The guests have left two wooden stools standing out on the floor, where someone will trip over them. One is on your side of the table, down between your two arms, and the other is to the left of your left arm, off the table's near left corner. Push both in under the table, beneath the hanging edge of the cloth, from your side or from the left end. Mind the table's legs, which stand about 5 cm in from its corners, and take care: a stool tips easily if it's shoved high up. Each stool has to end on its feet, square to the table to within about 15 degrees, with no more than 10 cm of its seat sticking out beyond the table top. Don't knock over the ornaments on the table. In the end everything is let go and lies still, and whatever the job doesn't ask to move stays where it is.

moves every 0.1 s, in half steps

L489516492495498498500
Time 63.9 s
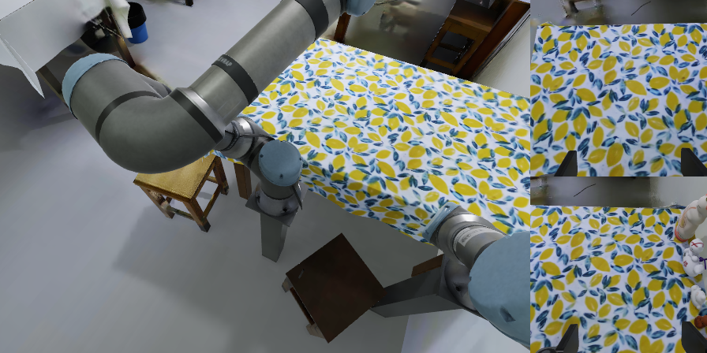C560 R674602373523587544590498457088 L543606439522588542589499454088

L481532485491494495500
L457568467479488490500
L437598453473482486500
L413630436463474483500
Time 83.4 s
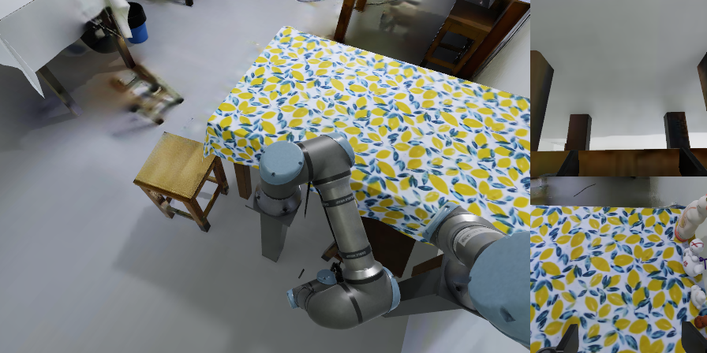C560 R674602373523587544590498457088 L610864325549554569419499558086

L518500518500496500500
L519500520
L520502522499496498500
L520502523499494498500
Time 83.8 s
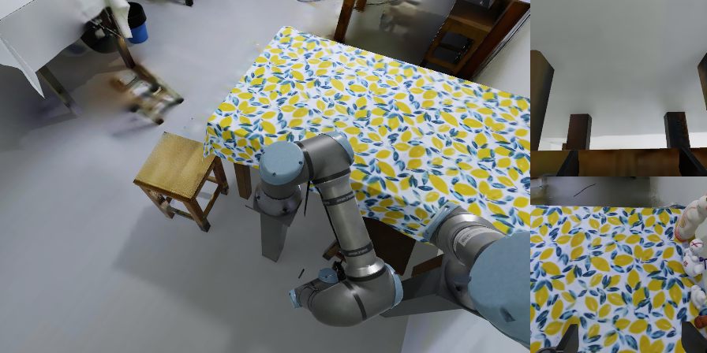C560 R674602373523587544590498457088 L612864326548554569418499557086

L520502523
L519500526
L519500526502496499500
L519500526
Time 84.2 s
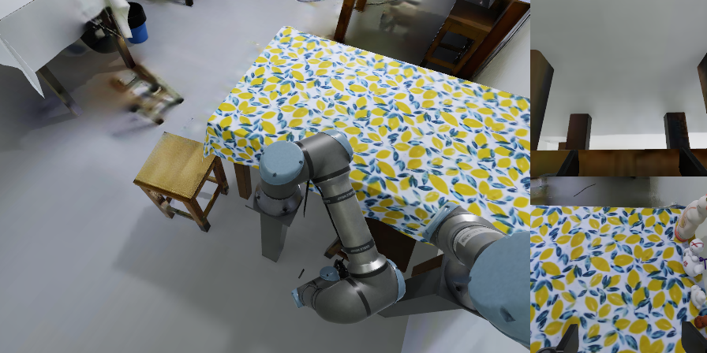C560 R674602373523587544590498457088 L615864329547554570417500555086

L519500526502496499500
L519502526
L519502526500494500500
L519502524
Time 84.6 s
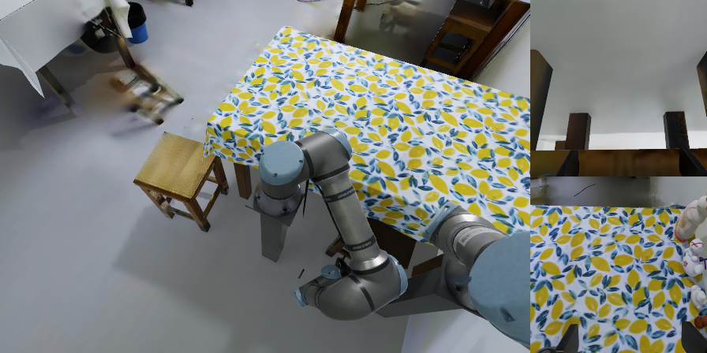C560 R674602373523587544590498457088 L617864332546553571416500554086

L516500523
L511500519
L509500513
L504500509
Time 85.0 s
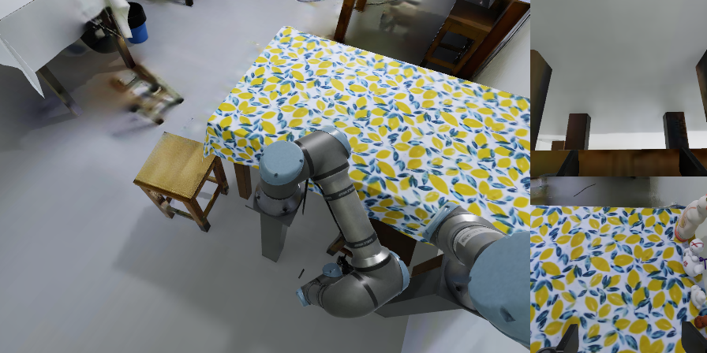C560 R674602373523587544590498457088 L619864334545553572415500553086

L503500505
L502502504
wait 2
L491494487
L481486471
L459468435
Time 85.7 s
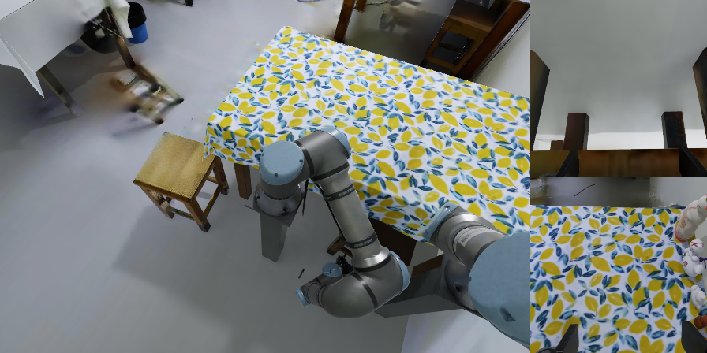C560 R674602373523587544590498457088 L618864334544553572415500553086

L443452399
L406436381502502504500
L376424374506504508500
L341414389512510514500
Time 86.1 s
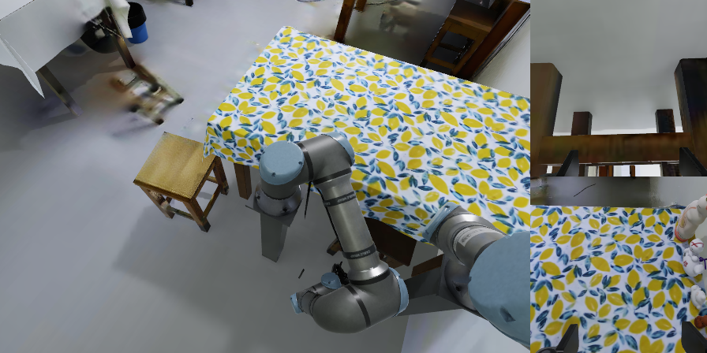C560 R674602373523587544590498457088 L608857321544553572415498553086

L316408406516514519500
L301398426520518522500
L296390442521520525500
L295378454523522524500
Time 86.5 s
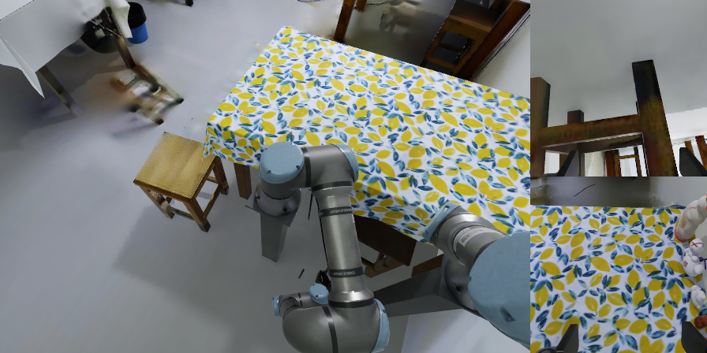C560 R674602373523587544590498457088 L585846311544552573420486558086

L299370463523522524500
L303360470524524522500
L307354474523524520500
L310346480521526516500
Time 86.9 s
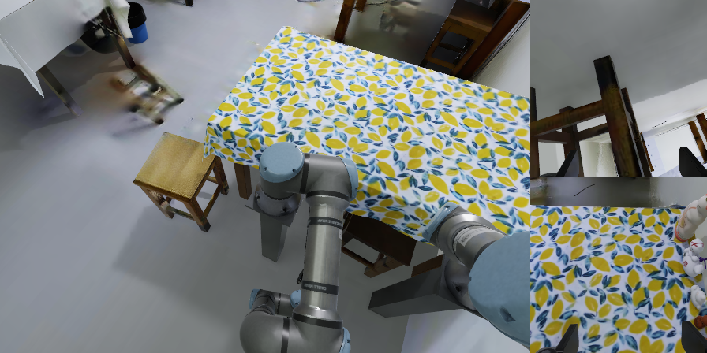C560 R674602373523587544590498457088 L561829307547549574428473564086

L314342484519526515500
L318338492518526514500
L318336498516526514500
L322332505515528513500
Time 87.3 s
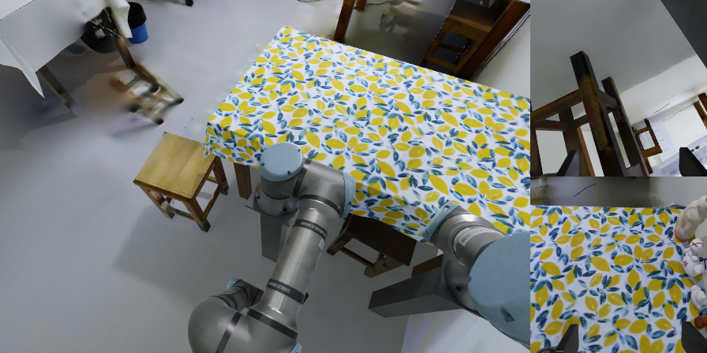C560 R674602373523587544590498457088 L539810306552546572437464569086

L324332513513528514500
L326330523511530513500
L329328533509530513500
L332328544509532513500
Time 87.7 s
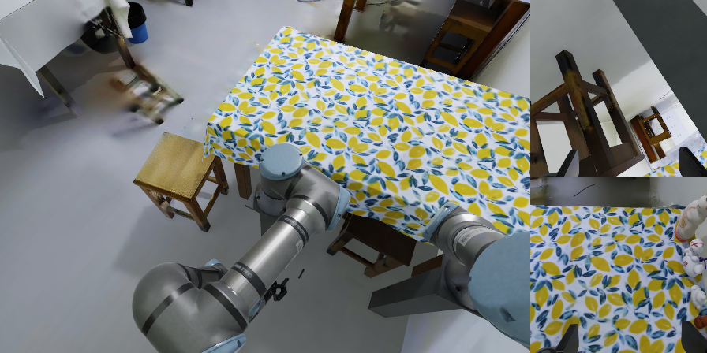C560 R674602373523587544590498457088 L518790308558545568448457574086

L338328555507532514500
L344328568505534515500
L349326579506534517500
L358326592504536518500
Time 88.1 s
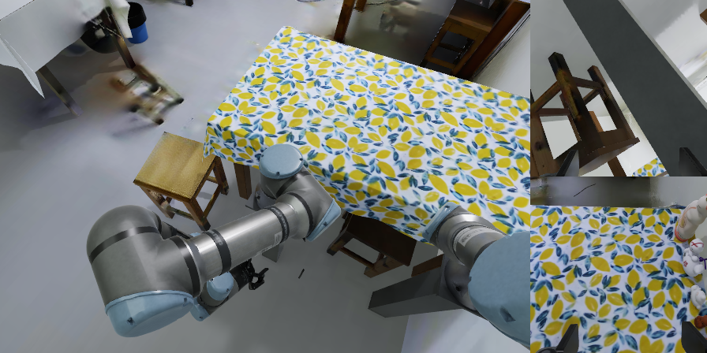C560 R674602373523587544590498457088 L499769315564547560461452579086

L368326603505538520500
L379328617504542522500
L391328627505544524500
L406328640504546527500
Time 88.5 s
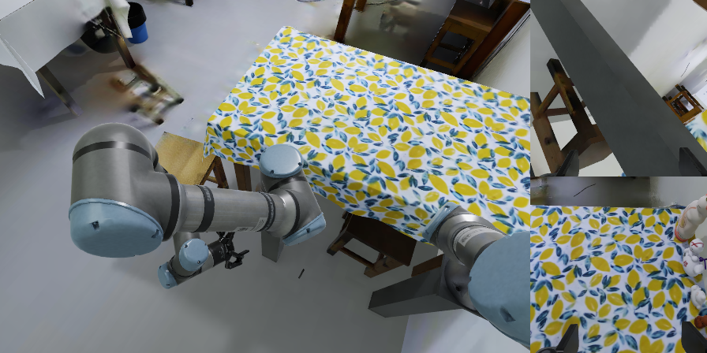C560 R674602373523587544590498457088 L484748328569552550479448583086

L419330649505548529500
L437332658507552532500
L452334666508554534500
L473336672510558538500
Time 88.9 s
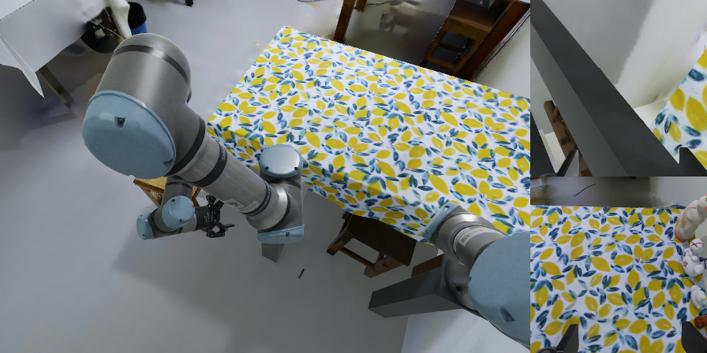C560 R674602373523587544590498457088 L475728346571560536504445584086

L488338675513562540500
L509340678516566541500
L525342677519568544500
L545342674522570545500
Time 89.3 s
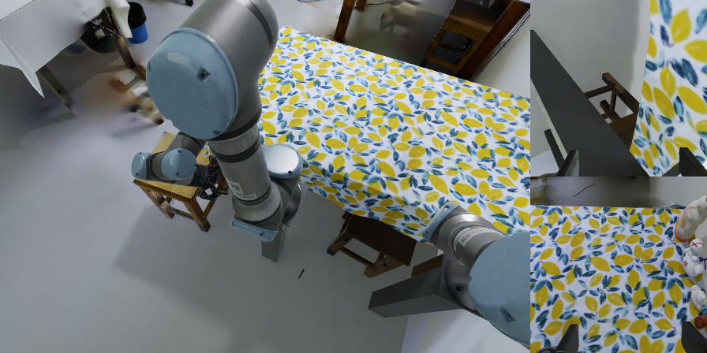C560 R674602373523587544590498457088 L474709367567571521535444575086

L560342671525572546500
L577342665528572544500
L589340659531572545500
L602336648534572541500
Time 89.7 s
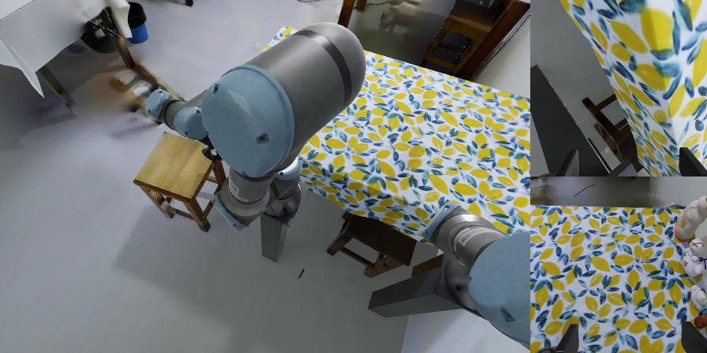C560 R674602373523587544590498457088 L482690388558581510565447554086

L609332640535570541500
L618328627539568539500
L624324617540566536500
L629320608542562535500
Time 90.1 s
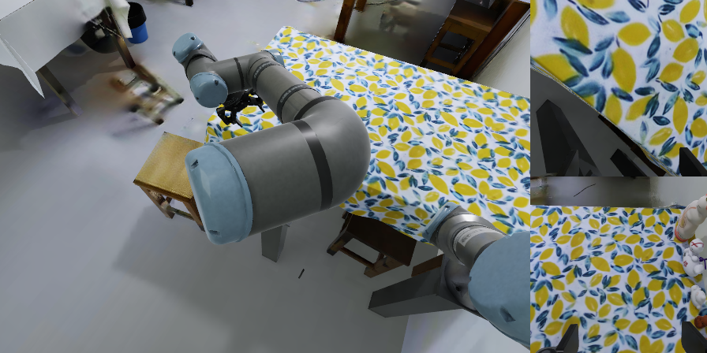C560 R674602373523587544590498457088 L493673402547588507583453529086

L632318600543560533500
L635314594544558532500
L635312590545556529500
L636310587547552528500
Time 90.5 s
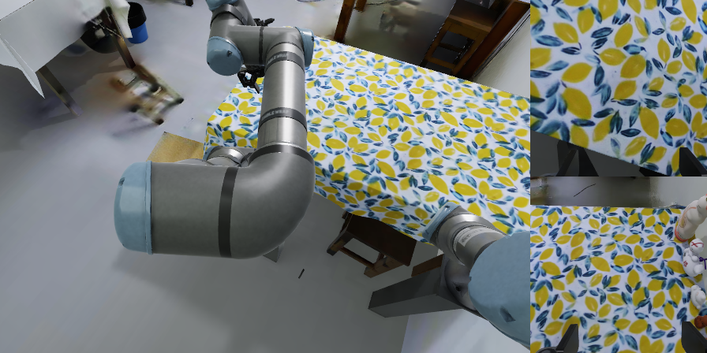C560 R674602373523587544590498457088 L511649416536592513593465495086

L635310585547550528500
L636310587550546529500
L635310590552544528500
L628322589551538526500
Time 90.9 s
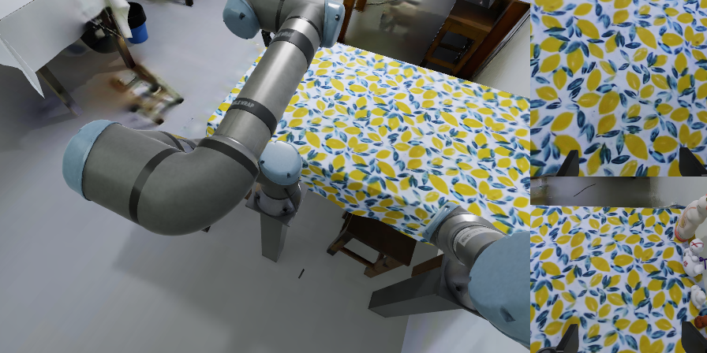C560 R674602373523587544590498457088 L526627426528593525593480471086

L622332585550534525500
L602362572542528522500
L583388560536522518500
L556424542524514513500
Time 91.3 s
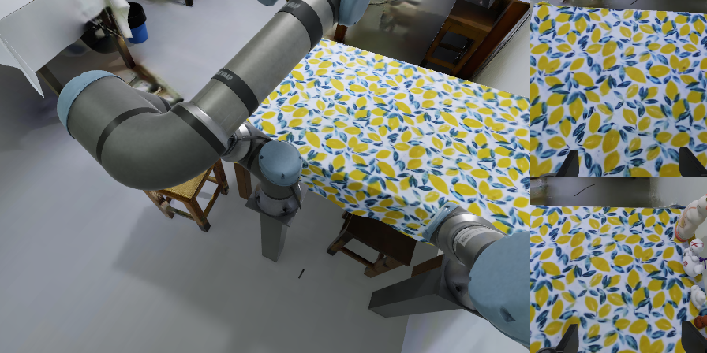C560 R674602373523587544590498457088 L539610435523589538590495457086

L535452525515508508500
L518472514509504505500
L510484506
L504490505
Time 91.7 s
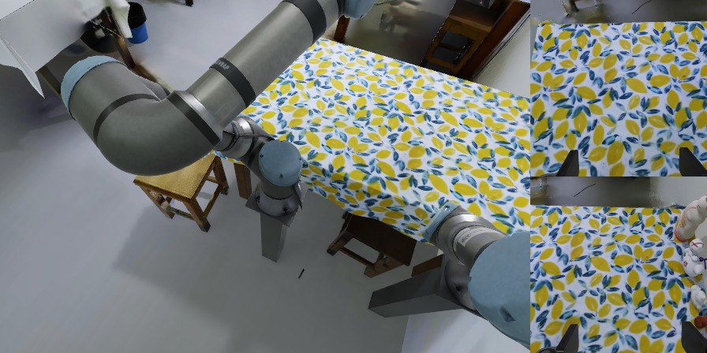C560 R674602373523587544590498457088 L542606438522588542589500454086

L503494501
L501496502
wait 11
L487502482
L472504465503498501500
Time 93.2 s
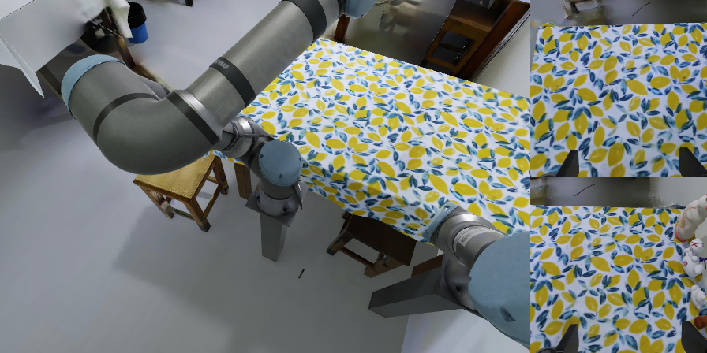C560 R674602373523587544590498457088 L542605438522588543589500454086

L439510434506496499500
L411516410509492500500
L374530388510488497500
L343544376511484495500
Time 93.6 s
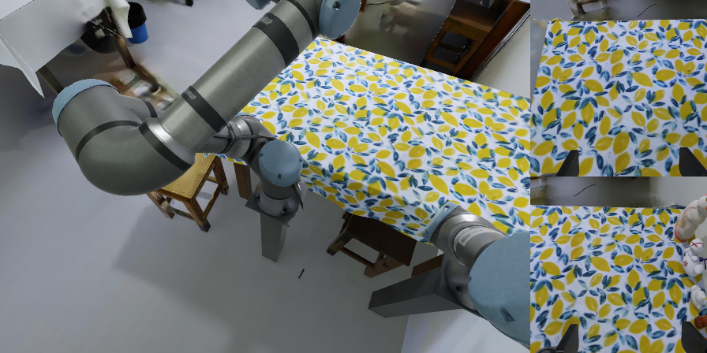C560 R674602373523587544590498457088 L532607428521586546590501457086

L318564380512482492500
L302578388513478489500
L289594405512476483500
L284602419513476480500
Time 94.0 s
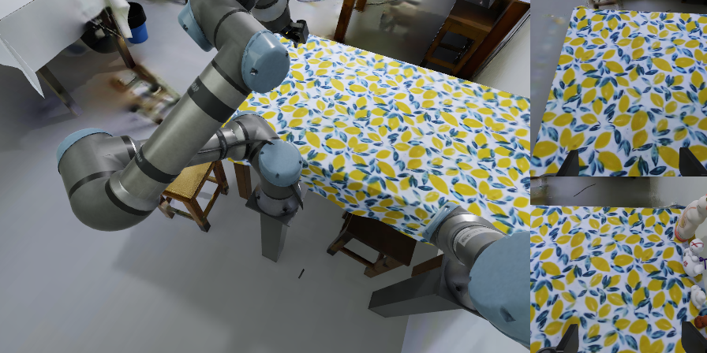C560 R674602373523587544590498457088 L509614414520583552594499465086

L280606437510476475500
L274610453510476471500
L270610468507478465500
L268608476507480461500
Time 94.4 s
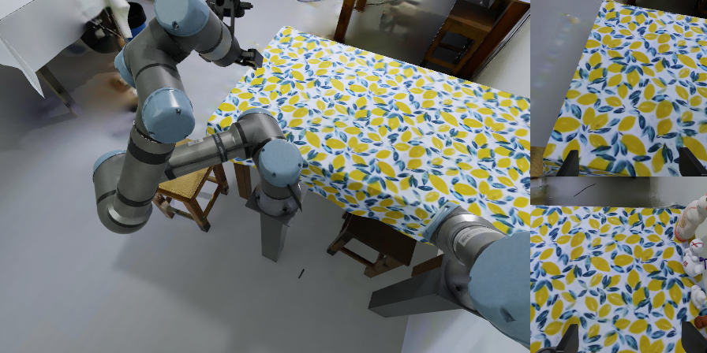C560 R674602373523587544590498457088 L482626406524578558596490474086

L267608483506482457500
L268610485505484455500
L269614489504488454500
L272618489504490454500
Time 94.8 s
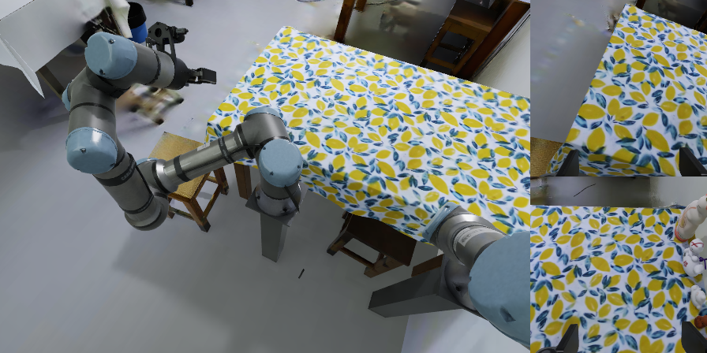C560 R674602373523587544590498457088 L454638404534571562594473480086

L275626490503492452500
L279634490503494452500
L286644491505496451500
L293652490507496450500
